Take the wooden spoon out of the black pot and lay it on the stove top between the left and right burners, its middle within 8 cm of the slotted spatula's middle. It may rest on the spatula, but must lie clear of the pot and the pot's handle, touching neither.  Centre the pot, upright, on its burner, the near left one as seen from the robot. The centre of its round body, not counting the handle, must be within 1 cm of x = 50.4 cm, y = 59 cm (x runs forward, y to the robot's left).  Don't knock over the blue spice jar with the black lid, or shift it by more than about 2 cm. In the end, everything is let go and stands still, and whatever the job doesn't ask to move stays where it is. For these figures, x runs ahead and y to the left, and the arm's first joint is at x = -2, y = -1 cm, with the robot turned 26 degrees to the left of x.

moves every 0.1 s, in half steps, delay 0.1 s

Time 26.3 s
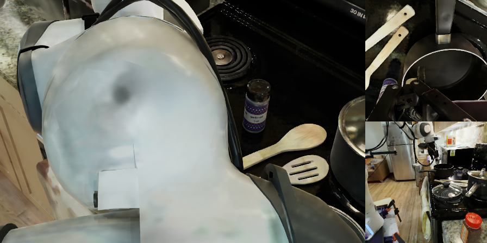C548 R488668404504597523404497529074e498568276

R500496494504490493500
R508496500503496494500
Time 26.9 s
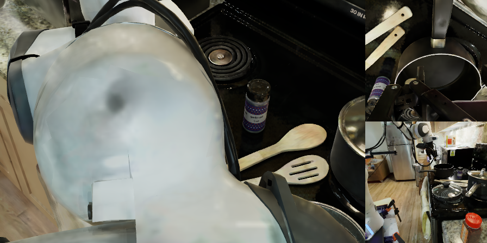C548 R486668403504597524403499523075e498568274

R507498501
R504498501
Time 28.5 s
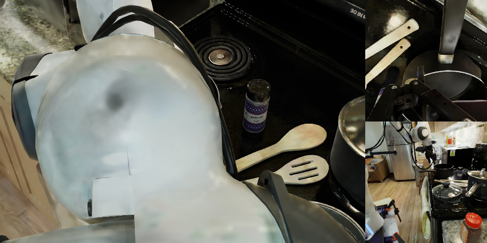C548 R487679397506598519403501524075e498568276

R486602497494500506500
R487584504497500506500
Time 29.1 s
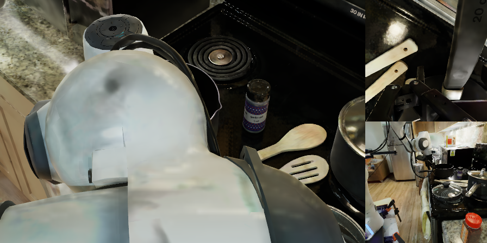C548 R487694395506598517403502523075e496572282

R490508510
R490508510
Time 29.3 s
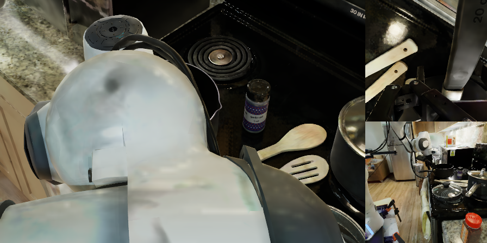C548 R487694395506598517403502523075e496572283

R490508510
R492508511
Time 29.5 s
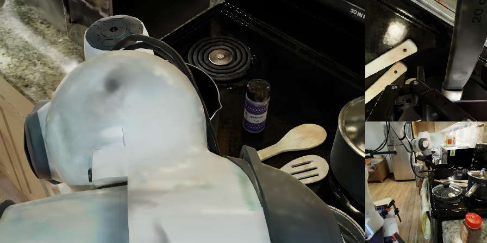C548 R486694395505599516403501524075e496572283

R493506510
R496504510
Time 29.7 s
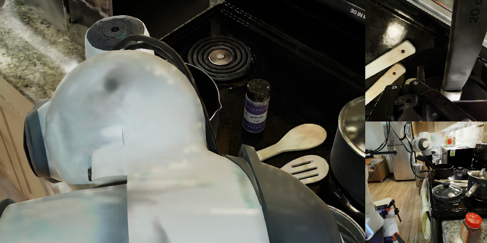C548 R486695396504599516403500525075e496572283

R499502507
R503500503
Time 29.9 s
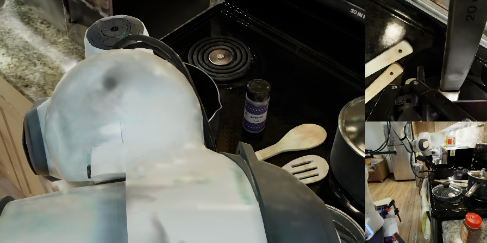C548 R485695396503599516403499524075e496572284

hold
R503498497
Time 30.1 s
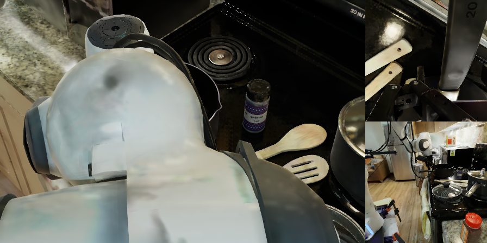C548 R485695397503599516403499524075e496573284

hold
hold
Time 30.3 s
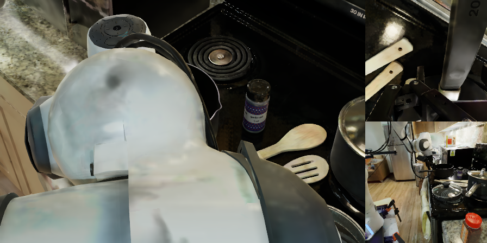C548 R486695397503599516403499523075e496573284

hold
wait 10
R500498497500502500460
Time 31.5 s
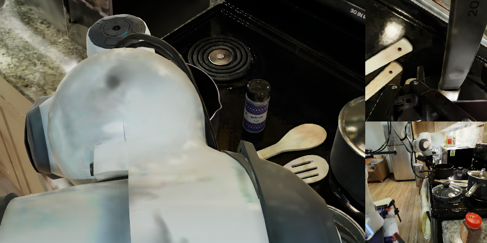C548 R485695397503599516403499523075e496573284

R500498497500502500460
R500498497500502500460
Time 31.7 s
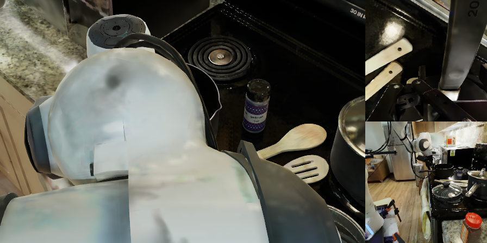C548 R485695397503599516403499523061e496573284

R500500497500502500460
R501500496500502500460
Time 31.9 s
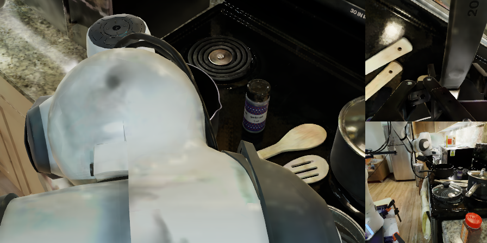C548 R485695397503599516403499523045e496573284

R501500496500502500461
R500500497500502500471
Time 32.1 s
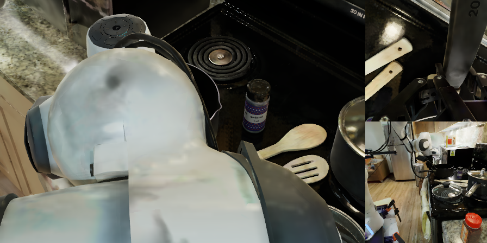C548 R485695397503599516403499523030e496573284

R500500497500502500470
R501500499500502500470
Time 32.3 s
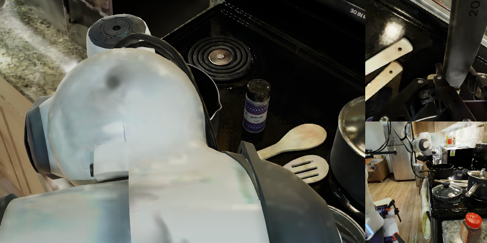C548 R485695397503599516403499523030e496573284

hold
hold
hold
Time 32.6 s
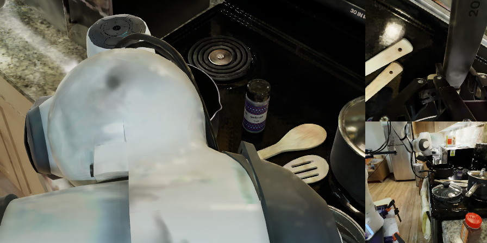C548 R485695397503599516403499524030e496572284

hold
R499496501
R497492506
R490488516
R484486524
R476486535
